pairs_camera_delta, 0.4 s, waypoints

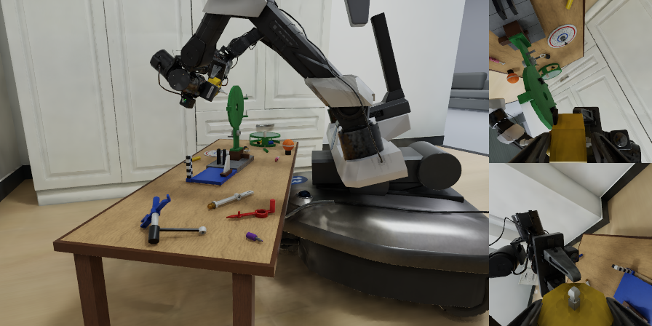R -110 -256 1022, -19 62 -76, -27 72 65, 56. L -117 -232 990, 25 -9 97, -86 -47 18, 39. Camera 600, 0 -97 -25

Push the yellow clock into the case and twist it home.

R: position x=+0 y=-3 z=+0 rotation rx=-0.2 ry=+0.0 rz=+0.3 grip=-41 | L: position x=-7 y=+2 z=-22 rotation rx=-0.2 ry=-0.4 rz=+0.0 grip=+1
